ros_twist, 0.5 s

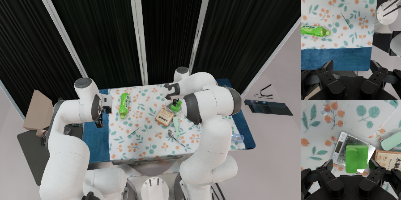R 540 -238 85, -1 -1 -100, -85 53 0, 85. L 333 247 314, 2 2 -100, -100 0 -2, 85. Camera -161 6 1205, 55 -4 -84, -11 -99 -3

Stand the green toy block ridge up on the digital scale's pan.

right_twist: {linear: {x: 0.000, y: 0.000, z: 0.056}, angular: {x: 0.00, y: 0.00, z: 0.00}}
right_gripper: {position: 0.085}
left_twist: {linear: {x: 0.000, y: 0.000, z: 0.000}, angular: {x: 0.00, y: 0.00, z: 0.00}}
left_gripper: {position: 0.085}
